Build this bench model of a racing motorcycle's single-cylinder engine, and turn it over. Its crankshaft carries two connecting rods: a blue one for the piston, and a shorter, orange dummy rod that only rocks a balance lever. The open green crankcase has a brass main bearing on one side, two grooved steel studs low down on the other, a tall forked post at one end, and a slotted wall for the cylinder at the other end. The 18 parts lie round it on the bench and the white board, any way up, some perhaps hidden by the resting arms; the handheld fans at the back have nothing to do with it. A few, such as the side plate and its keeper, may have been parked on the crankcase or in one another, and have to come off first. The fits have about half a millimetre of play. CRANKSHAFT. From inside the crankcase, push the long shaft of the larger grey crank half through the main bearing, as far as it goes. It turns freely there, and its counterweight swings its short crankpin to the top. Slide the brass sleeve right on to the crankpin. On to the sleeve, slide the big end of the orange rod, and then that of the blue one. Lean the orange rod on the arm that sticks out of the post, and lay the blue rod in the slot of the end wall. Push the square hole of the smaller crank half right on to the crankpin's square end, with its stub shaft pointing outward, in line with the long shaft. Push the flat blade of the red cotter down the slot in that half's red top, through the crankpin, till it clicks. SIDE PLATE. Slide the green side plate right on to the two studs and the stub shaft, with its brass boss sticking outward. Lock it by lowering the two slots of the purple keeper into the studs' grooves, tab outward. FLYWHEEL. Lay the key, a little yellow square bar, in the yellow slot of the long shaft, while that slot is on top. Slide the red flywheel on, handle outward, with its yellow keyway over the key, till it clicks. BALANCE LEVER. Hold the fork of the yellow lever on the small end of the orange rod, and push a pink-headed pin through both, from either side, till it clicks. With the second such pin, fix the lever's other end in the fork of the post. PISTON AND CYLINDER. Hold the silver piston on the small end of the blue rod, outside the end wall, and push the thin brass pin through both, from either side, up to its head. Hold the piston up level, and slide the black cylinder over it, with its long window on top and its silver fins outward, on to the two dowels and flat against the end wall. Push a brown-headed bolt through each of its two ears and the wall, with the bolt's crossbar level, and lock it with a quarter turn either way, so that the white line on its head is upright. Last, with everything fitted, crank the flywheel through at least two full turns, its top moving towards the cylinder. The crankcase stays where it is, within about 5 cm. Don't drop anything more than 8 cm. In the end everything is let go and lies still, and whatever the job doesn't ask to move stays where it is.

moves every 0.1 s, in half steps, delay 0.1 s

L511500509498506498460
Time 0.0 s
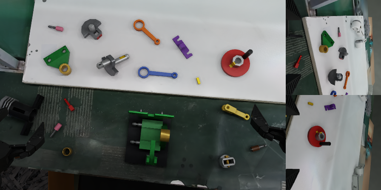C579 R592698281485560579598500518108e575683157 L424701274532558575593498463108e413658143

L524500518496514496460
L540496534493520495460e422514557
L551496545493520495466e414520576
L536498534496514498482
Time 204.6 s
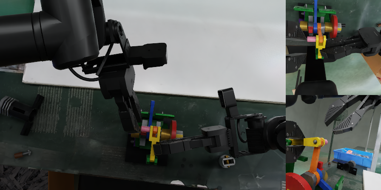C579 R510687246401506485503598519014e627626218 L499676259522578441488442419028e416599270

R499502490506500499490
R499502494
R500502496
hold
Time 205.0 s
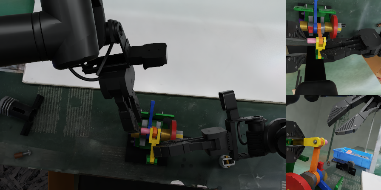C579 R509687245401507485503597523014e628626216 L499676259522578441488442419028e416599270

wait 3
L490506515504500502500
L479512532506502503500
L469516548511502507505
L464518556513502509505
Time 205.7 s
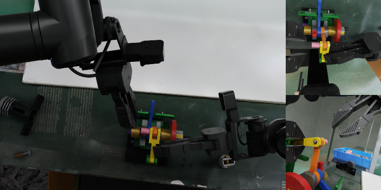C579 R509688245401507485503597523014e628626216 L495677263519580444489445417029e415599269

L474510539509502505500
L474512541508502503500
L466516554513504505500
L462520558513502507500
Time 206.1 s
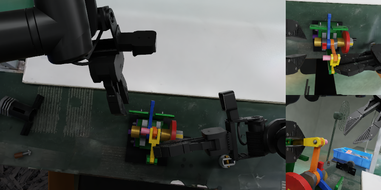C579 R509688245401507485503597523014e628626216 L489680273514585450489451414033e414598269

L462518556513502509500e494508501
L460520559513502509500e494510501
L464518554511502507500
L462520556511504507500
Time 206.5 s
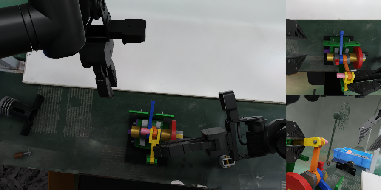C579 R509688245401507485503597523014e628626216 L481684284508590458489459410033e413599269

L460520561513504507500
L462518558513502507500
L460518557513502507500
L460518559513504509500
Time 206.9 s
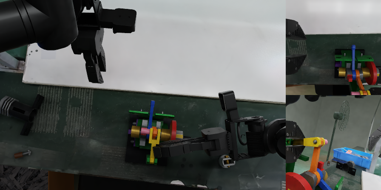C579 R509688245401507485503597523014e628626216 L473688296503594466488467406033e413599269

L460518557513504509500
L462518556513504507500e498516504
L460520559513502507500e496520504
L462522554511502507500
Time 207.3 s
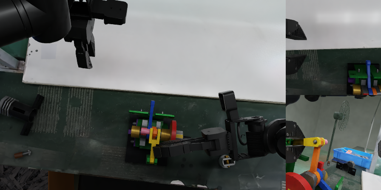C579 R509688245401507485503597523014e628626216 L465692308496597475487475404033e413600269

L462520556511504507500
L460520559513504509500
L460520557513502509500
L462520556513504507500
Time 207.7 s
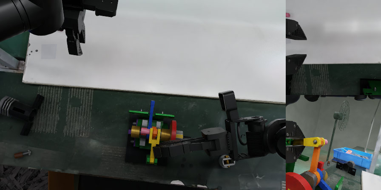C579 R509688245401507485503597523014e628626216 L457696319491598484486483402033e414603270

L460522559513504507500
L460520559513504509500
L460520559513504509500
L462520556513504507500e503526506
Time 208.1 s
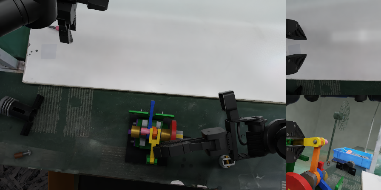C579 R509688245401507485503597523014e628626216 L449700331485599494484491402033e415606271

L463518550511502507500e501526506
L477514533506500503500
L484516524504502502500
L488520521504502502500
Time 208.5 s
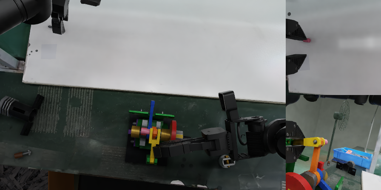C579 R509688245401507485503597523014e628626216 L442703340481598500482497402033e415610272

L488520517504500502500
L490518515504502502500
L491514513
L493512511
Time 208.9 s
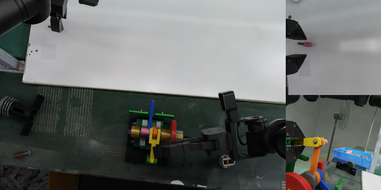C579 R509688245401507485503597523014e628626216 L440706343480598503482499402033e416612273

L495508511502500502500
L495508509
L495508509502502502500
L493508509
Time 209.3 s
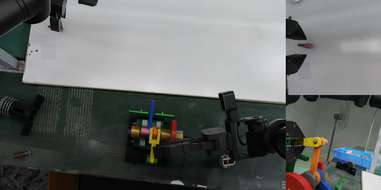C579 R509688245401507485503597523014e628626216 L439708344479598503481500402033e417613273

L497506506
L498504504
hold
hold
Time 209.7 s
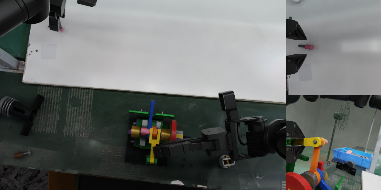C579 R509688245401507485503597523014e628626216 L438709345479598504481500402033e416614273

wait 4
L496522500501508494500
L494542499501514490500
L487548493499512490500
L496526496499506494500
L496520500
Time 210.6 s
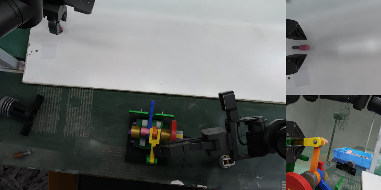C579 R509688245401507485503597523014e628626216 L437716345485599506473502404033e414617272

L498520502
L496524500
L498518500
L498514500
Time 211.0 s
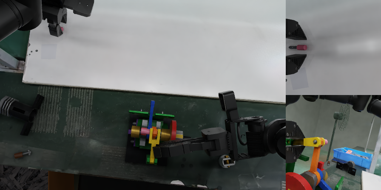C579 R509688245401507485503597523014e628626216 L436720345485599506473502404033e414620273

L500512500
L500512502
L500512502
L498510500
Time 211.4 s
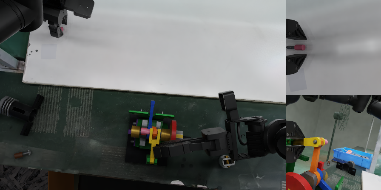C579 R509688245401507485503597523014e628626216 L436723345485599506473502404033e415621273

L498508500
L500504500500500500467
L500502500500500500467
L502500500500500500476
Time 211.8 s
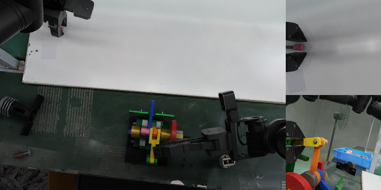C579 R509688245401507485503597523014e628626216 L436724345485599506473502404019e415622273

L502500500500500500487
L502500500500500500487
L500500500500500500487
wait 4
L502478500
L502458500
L523440506498510496490
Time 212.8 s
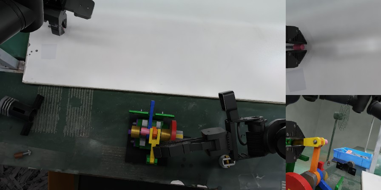C579 R509688245401507485503597523014e628626216 L436722345485599506473502404013e415621273

L543436509495518492490
L570430515495526490490
L582426515493532489490
L588422513493534487490
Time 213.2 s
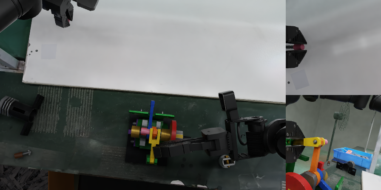C579 R509688245401507485503597523014e628626216 L446709346491600504459499409013e418617274

L584420511495534487490
L581424503495534489490
L580428495495534489490e549506511
L577432486495536489490e545506507
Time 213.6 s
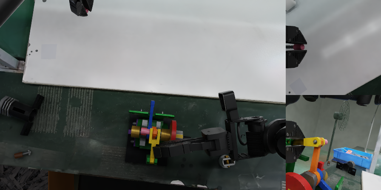C579 R509688245401507485503597523014e628626216 L463694347499600499437499422013e428615276

L578436479494536485490
L567446473495532489490
L555460468497528490490
L543470471497522492490
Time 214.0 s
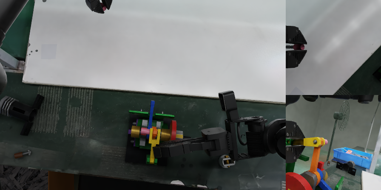C579 R509688245401507485503597523014e628626216 L478683342507600495420502440013e435615277

L543468465497524492490
L546466459497528492490
L538470464497526494490
L536476460497526494490
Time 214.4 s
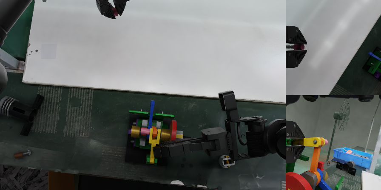C579 R509688245401507485503597523014e628626216 L486677335511599491411506455013e436613277

L539476450499528492490
L533478456499524492490
L531476454499526492490
L534474446499530492490
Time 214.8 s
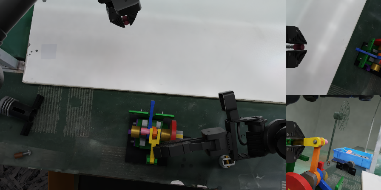C579 R509688245401507485503597523014e628626216 L494673326514598488405510471013e435611277

L527478455499524494490
L523482453499524494490
L524484441499528494490
L522486447501524494490e491476495
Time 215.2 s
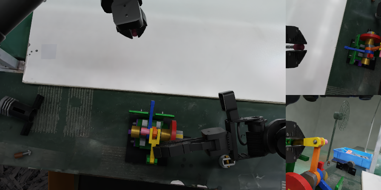C579 R509688245401507485503597523014e628626216 L499669316516597484402514488013e433609276

L520486447501526494490e491476495
L514484440501530494490
L515488450501524494490
L515488448501524494490
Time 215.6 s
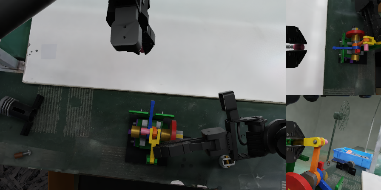C579 R509688245401507485503597523014e628626216 L504667305518597482402519507013e432606275

L515486438503530494490
L511488453502524496490
L507490451503524494490
L507494439503530494490
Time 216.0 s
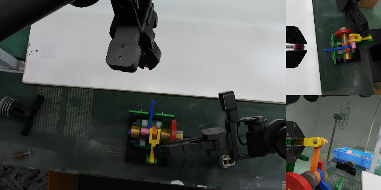C579 R509688245401507485503597523014e628626216 L506665295518596480406523524013e430604275

L507494451502524496490
L505494451503526494490
L503494439505532491490
L500494428507538491490
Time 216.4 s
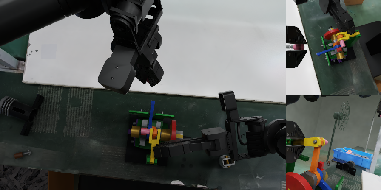C579 R509688245401507485503597523014e628626216 L508664284518596479413526542013e428603274

L496498430507538491490
L493500432509538491490
L489504435509538491490
L487508437509538491490e486526503
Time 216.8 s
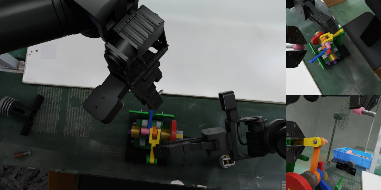C579 R509688245401507485503597523014e628626216 L507664271519596480429528565013e426603274

L484510441509538493490e488530503
L482516444509538491490
L478518448511538491490
L474524448511536493490
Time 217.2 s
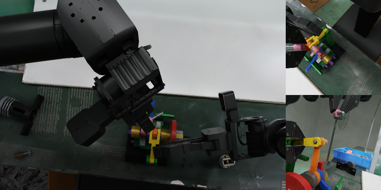C579 R509688245401507485503597523014e628626216 L504667260519596482450525583013e423608274

L473528451513536493490
L469534455513536491490
L467536457513536491490
L465542459513536493490
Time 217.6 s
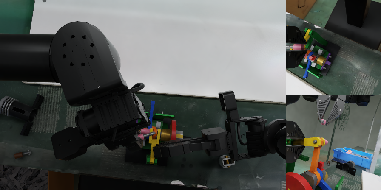C579 R509688245401507485503597523014e628626216 L498674251521597487474518595013e420613274

L466544463513534493490
L477530474508522495490
L480526480508518495490
L480526486510518495490
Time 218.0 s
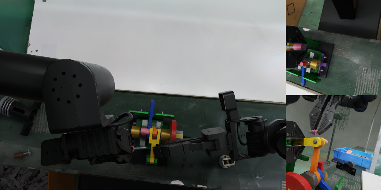C579 R509688245401507485503597523014e628626216 L493681246523597491493511599013e417621274

L478526482510518497490
L482522486508514497490
L495518489506512497490
L505514491504510498490
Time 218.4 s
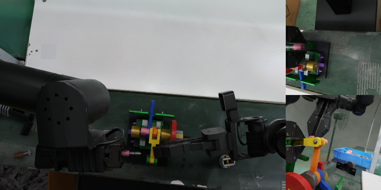C579 R509688245401507485503597523014e628626216 L489686243525597494504505600013e415626273

L507510493504508498490
L505508493504506500490
L505508493504506500490
L506508495504506500490
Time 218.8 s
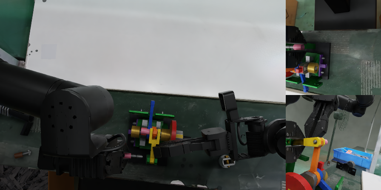C579 R509688245401507485503597523014e628626216 L491688242526596495509502600013e417628273

L506508495504506498490
L504508496
L500504498
Le500490502
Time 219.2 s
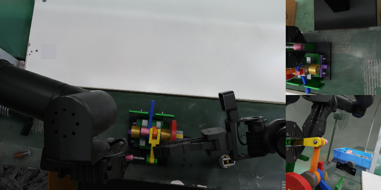C579 R509688245401507485503597523014e628626216 L492689241527596496512500599013e418629273

Le500488502
hold
hold
hold
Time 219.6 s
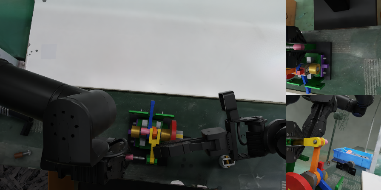C579 R509688245401507485503597523014e628626216 L492689241527596497513500599013e418628274

hold
L500498498
hold
L506498497
L510500497
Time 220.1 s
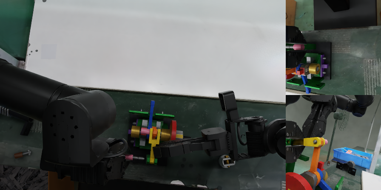C579 R509688245401507485503597523014e628626216 L492689241527596497512500599013e418628274

L514500498e517484506
L510500499e513482505
L508498501
L510500499
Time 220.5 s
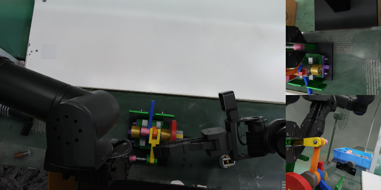C579 R509688245401507485503597523014e628626216 L494689240527596496513500599013e420626274

L512500499
L512500499
L512498499
L510498499
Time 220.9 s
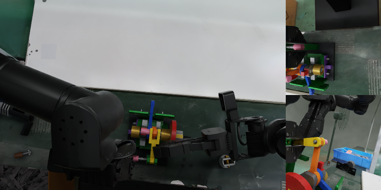C579 R509688245401507485503597523014e628626216 L496689240527596497513500599013e422626275

L510500499
L512500499
L514498498e517486504
L510498499e515484504
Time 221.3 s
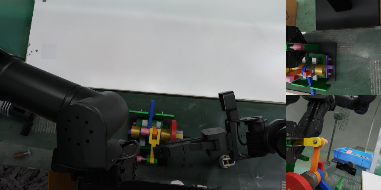C579 R509688245401507485503597523014e628626216 L497689240527596497513500599013e424625275

L510498499
L512500499
L514500498
L510498499
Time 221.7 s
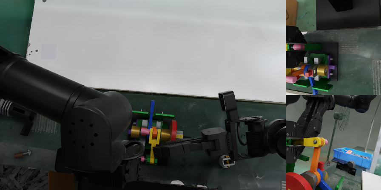C579 R509688245401507485503597523014e628626216 L499689240527596497513500599013e426624276

L510498499
L512498499
L512500499
L510500499
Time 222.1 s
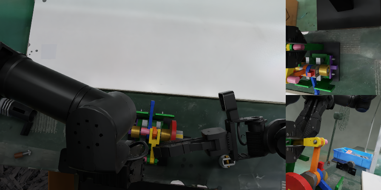C579 R509688245401507485503597523014e628626216 L501689240527596497513500599013e427623276

L500500500
hold
hold
hold
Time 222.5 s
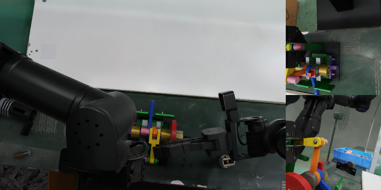C579 R509688245401507485503597523014e628626216 L501689239527596497513500599013e427623276

hold
R500500500502500500516 L502500500500500500516
R500500500502500500516 L502500500500500500516
R500498500500500500514 L500500500500500500514
R500496498500500500507 L500500500500500500506
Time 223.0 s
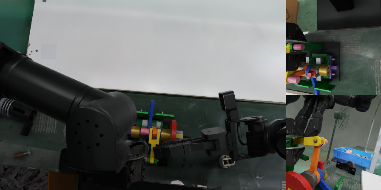C579 R509688245401507485504597524025e628626216 L501689239527596497513500599025e427623276

hold
hold
hold
hold
